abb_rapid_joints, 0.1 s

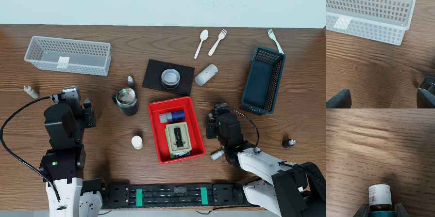R joints 19 78 13 20 6 9, 286 -171 30, 71 14 -69, 15 -99 -5, 19. L joints 8 43 42 -32 -1 0, 269 292 241, 83 15 -53, 17 -99 -1, 50. Camera 4 45 891, 36 -2 -93, -1 -100 2
T_ROB_R: MoveAbsJ [19.3,78.0,13.1,20.4,5.5,9.1], vmax, fine, tool0;
T_ROB_R: g_MoveTo 18.8;
T_ROB_L: MoveAbsJ [8.0,43.0,41.5,-31.9,-0.9,-0.4], vmax, fine, tool0;
T_ROB_L: g_MoveTo 49.6;

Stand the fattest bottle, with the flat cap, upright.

T_ROB_R: MoveAbsJ [16.5,74.7,16.6,12.4,1.7,25.2], vmax, fine, tool0;
T_ROB_R: g_MoveTo 11.9;
